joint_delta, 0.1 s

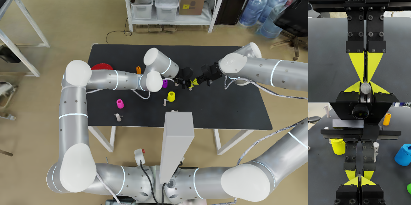R joints 13 -29 -10 111 7 48 -91, 584 -217 72, -4 70 -71, 100 5 0, 2. L joints 1 -75 -11 86 29 68 60, 583 -195 47, 2 -71 -71, -100 -3 0, 13. Camera -85 8 969, 50 3 -87, 4 -100 -1

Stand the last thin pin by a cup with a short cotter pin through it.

R500498501498500497499516 L500500500500500500500517
